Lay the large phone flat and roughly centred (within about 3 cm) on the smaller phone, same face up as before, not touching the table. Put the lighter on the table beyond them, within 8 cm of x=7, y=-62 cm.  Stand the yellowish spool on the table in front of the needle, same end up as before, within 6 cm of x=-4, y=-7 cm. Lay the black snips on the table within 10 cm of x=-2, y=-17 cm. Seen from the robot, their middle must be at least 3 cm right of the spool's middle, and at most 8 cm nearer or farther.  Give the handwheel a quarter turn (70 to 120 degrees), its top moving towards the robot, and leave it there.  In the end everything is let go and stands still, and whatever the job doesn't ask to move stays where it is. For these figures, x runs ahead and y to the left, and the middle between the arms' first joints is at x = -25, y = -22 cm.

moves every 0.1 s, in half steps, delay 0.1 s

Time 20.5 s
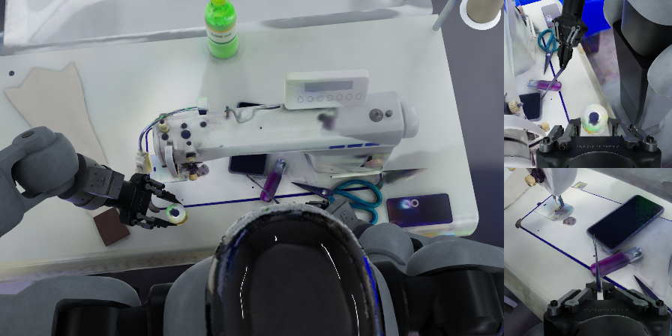C576 R515804303448574542572512568009e640729247 L467775293558581490475505403038e367673243

R497504494500494497491e503496524 L501524499
R494504495500494500491 L500524500499498499490
R493504493500492500491 L501528501499496499490
R494504492501492499491 L500532500
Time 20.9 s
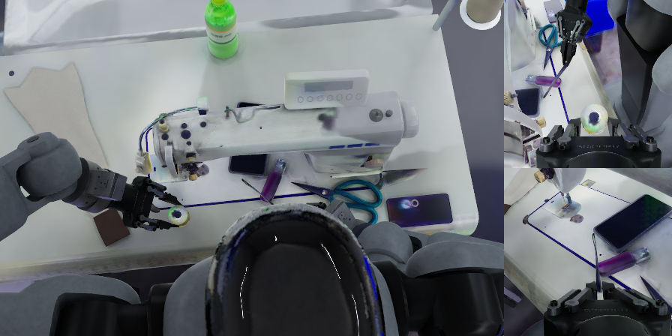C576 R513804301446574539568512572009e640728250 L468781293559580490478504402038e367675245

R495506493501492499491 L499530499497498500490
R492506490500492500491e501498520 L497530500496496499490
R494506495499492499491e501498523 L500530500
R494506495499492499491 L500532500499496499490
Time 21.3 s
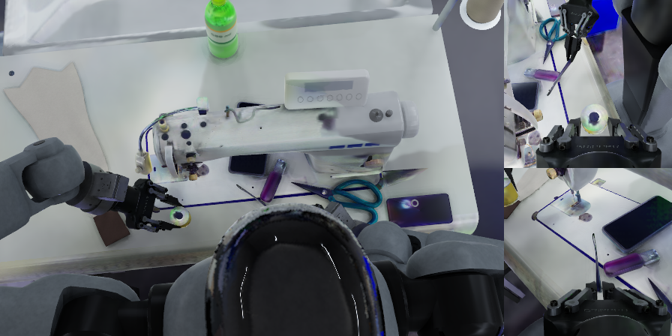C576 R512805299444574536564512576009e640728252 L468786293560580491481503402038e368674250

R496504496501494499491 L500526500e502504518
R495506493501494499491 L497526497497496500490
R493506493500492500491 L497528500
R494508495500492500491e500498521 L497530500500496500490
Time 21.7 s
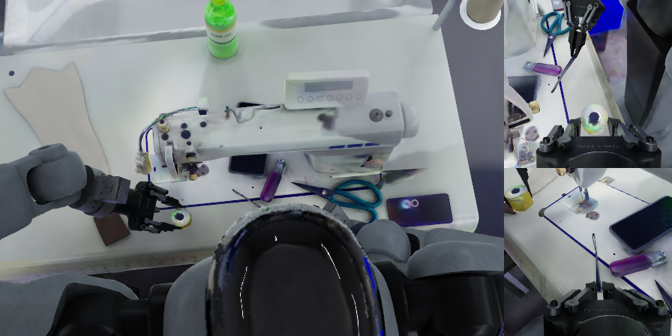C576 R510805298442574533560512579009e640729254 L468792293560579492483502401038e368674255

R494508495500494500491e501498523 L497530500500496500490
R495508493500492500491 L499530499499496499490
R494506495501492499491 L497530500499496499490
R496506496501494499491 L497530500499496499490
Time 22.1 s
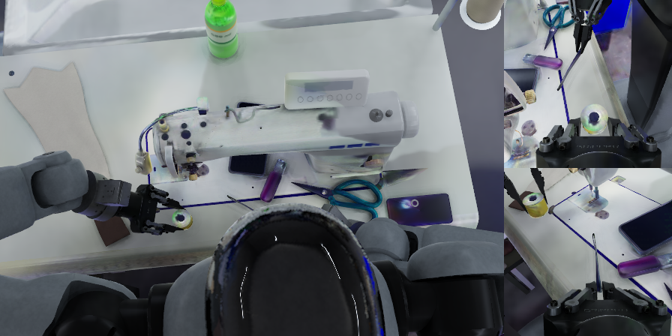C576 R508806296440574530556512582009e640728257 L467798294561579493487502401038e369674259

R494504495 L499522499
R497506497500496500491 L499520499500496500490
R496506496501494499491e500498521 L500520500e500510508
R497508497501494499491e500498524 L499522499500498500490
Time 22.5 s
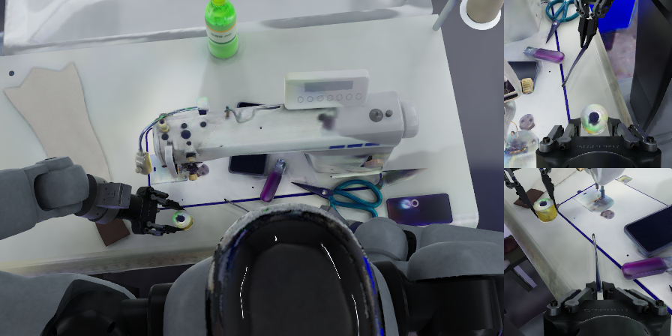C576 R507807295439574529553511584009e640729258 L467802294562579495489502401038e370676262

R497506497499494499491 L499520501500498500490
R499506499 L499518499
R497504497500496500491 L499516499500498500490
R497506497 L499516499
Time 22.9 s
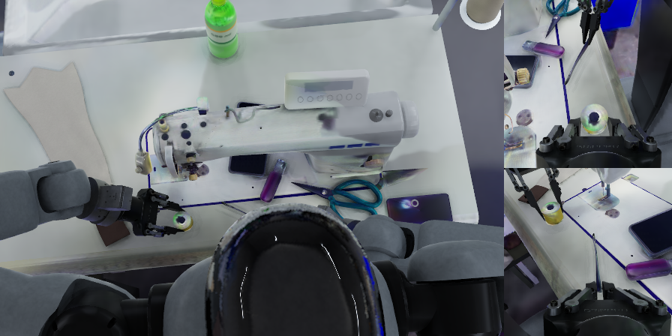C576 R506807294438574526549512586009e639729261 L467806295562579496491502400038e370677265

R500506500 L500514497499498499490
R500504500501498499491e499496518 L501510499
R500506500e500496521 L500508500
R501510501 L501508499
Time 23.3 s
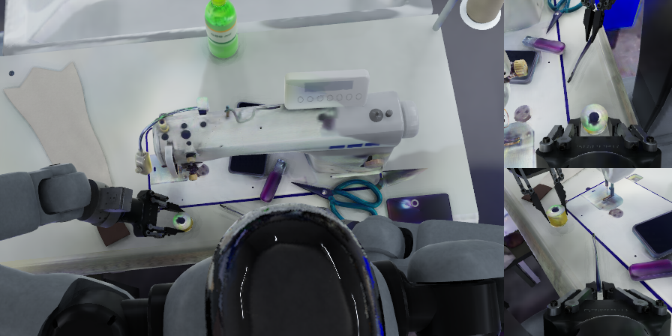C576 R505808293438574525548511587009e639729262 L467808294562578496492502400038e371678267

R503514503 L501510499
R501512501 L501512499
R500512503 L501512499
R501512501 L500512497
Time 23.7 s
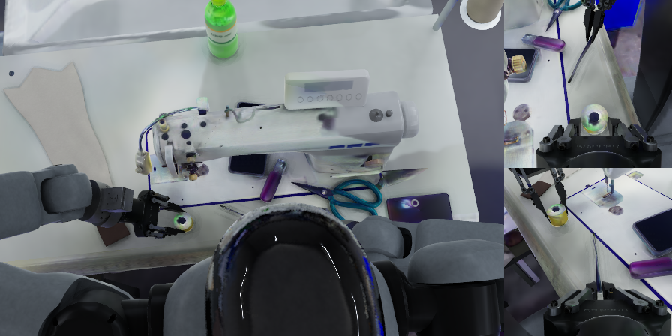C576 R506810293438574525548511587009e639729264 L467810295562578497492502400038e371679269

R501512501 L500510497
R500510500e498498514 L501508499
R500510500e499498516 L501508499
R501512501 L501508499
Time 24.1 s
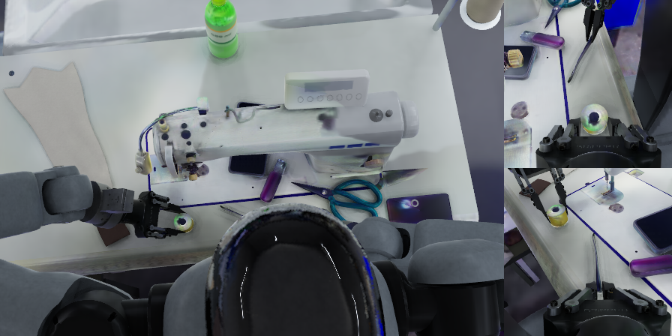C576 R505812293438574525548511587009e639729264 L467812294562578497492502400038e372679270

R501512501 L500510497
R501508501500500500531 L501506499500500500522
R501504501500500500531 L501504499500500500522
R501502501500500500525 L500502497500500500520
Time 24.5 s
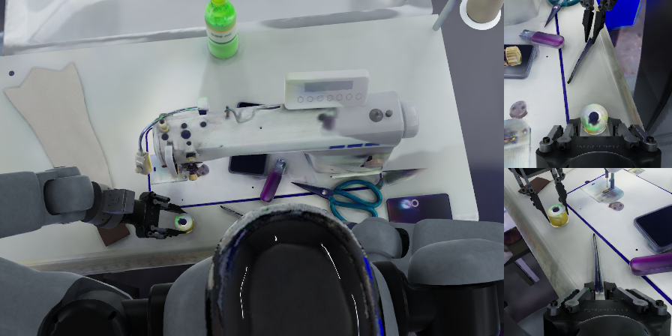C576 R505813293438574525548511587022e638730265 L467813295562578497492502400046e372680271

R501502501499500499508 L500502497500500500507
hold
hold
hold
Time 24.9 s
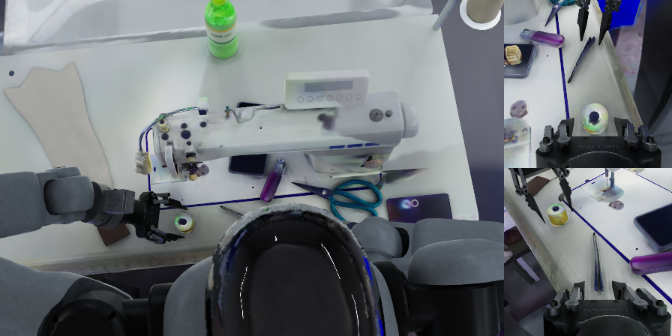C576 R506813293438574525548511587038e638729265 L467813294562578497492502400058e372680271

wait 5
R501494499 L497488500
R501486499 L492476500
R503486500 L493480505
R501484501 L494480503
R503482500 L490474502
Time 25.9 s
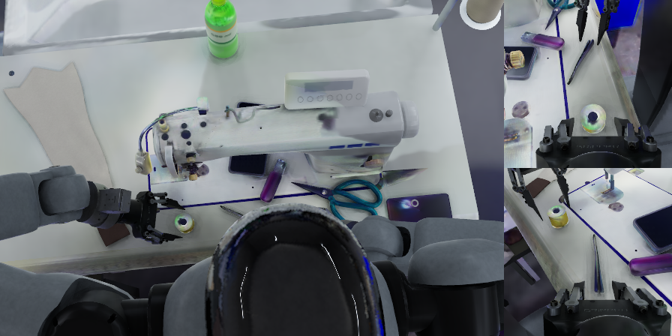C576 R506811293438575525548511587038e639729265 L465810294562578496492502400058e371679267

R501478499 L489470503
R501478499 L490472505
R501484499 L494482503
R500492508500506497540e498498514 L490484499
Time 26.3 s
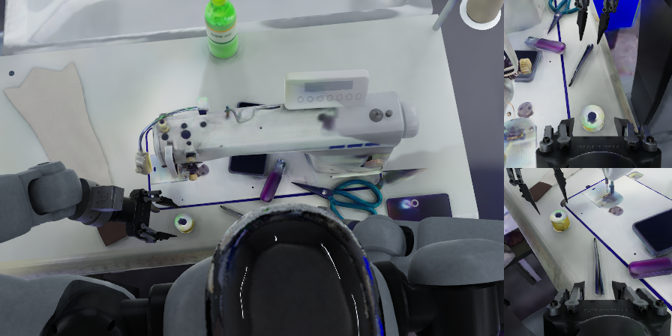C576 R506808293438575525548511587038e640727266 L463805294562578496492502400058e369678258

R501496514497512494540e490512517 L483482495500498497500
R495492514497512494540 L480478498
R493492510497508497534 L486484501
R493492510499508499522 L486484504
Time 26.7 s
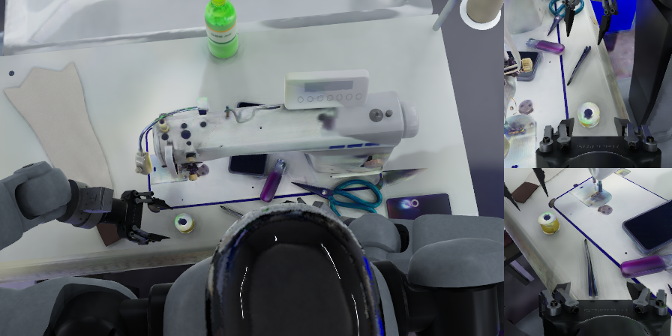C576 R506807296443578528556511582090e638730268 L460801293563578497493502400058e367684243

R498496514498512496511 L483480498500498497500
R495494514496512496500e484518523 L483478501
R494494513496512496500e483516531 L485476508501494496500e516560423
R495494517498512496500 L478478504
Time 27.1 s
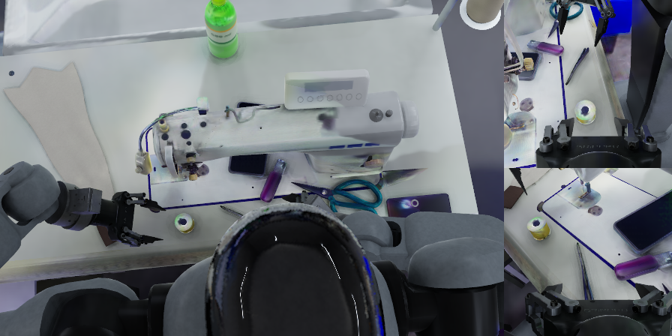C576 R507807299449580530563511577100e635733270 L457798292564577497494501400058e368697226

R495494509497508497500 L483486498
R495494512497508497500 L484484499500498497500
R495494514496512496500e480512534 L481480497
R495494514496512496500e478510542 L477480498500498497500
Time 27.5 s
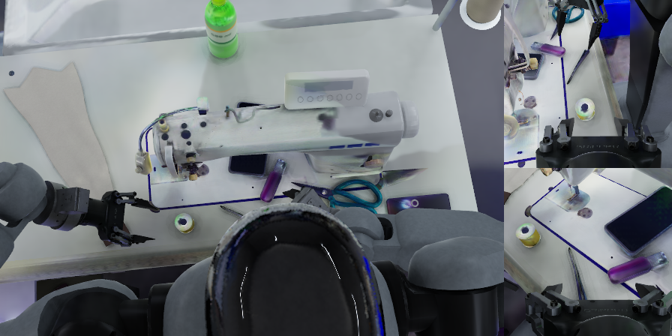C576 R506807302454583532569511572100e632737273 L453794291565576497495501400058e371701218

R494494516498510496500 L477480498
R495496514497512497500 L477480498499498499500
R495496514497510497500e479508532 L480482498499498499500
R495498520494514495500e471512544 L489490501
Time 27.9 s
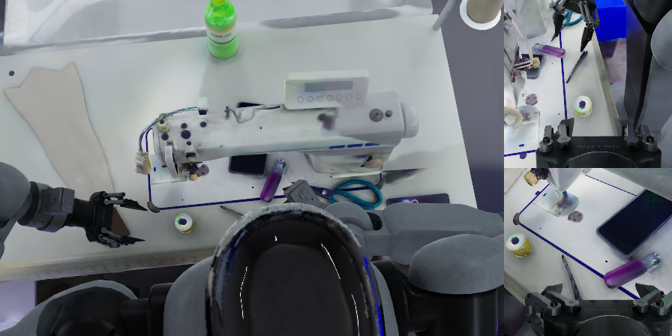C576 R506806304459585533575511565100e627740278 L449790290566575497495500400058e373704212

R494498524495518493500 L496498502
R493496526494518495500
R494496519496516496500e471510535
R495496523497516497500e472504540 Le496486504
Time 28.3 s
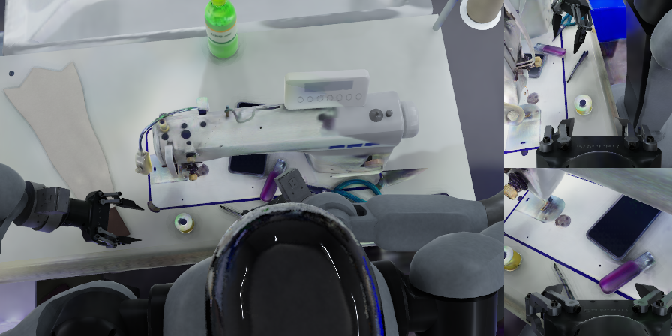C576 R505806308467588533583510555100e621744285 L448790290566575497496500400058e373704211

R494500516496514496500 Le495484506
R495500517496514496500
R494500516496514499500
R497500516499514499500e481498526
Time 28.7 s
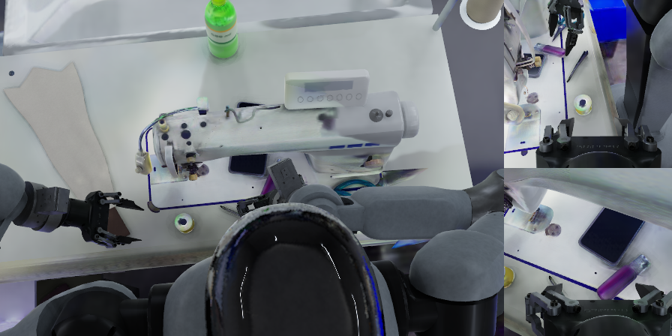C576 R504806312473590533588510546100e616746290 L448790290566575497496500400058e373703211

R499500510499508499500e486492530
R498500509499508499500
R498504509499512499500
R496504507499514499500
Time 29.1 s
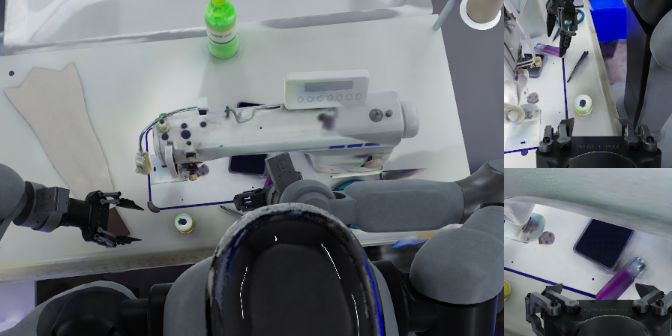C576 R504806314477591534592510537100e612746294 L448790290566575497496500400058e373702212

R497504506497514500500 Le496486504
R496504507497512500500e483498522 Le496486504
R498504509499512499500e483494528
R498504509501514499500
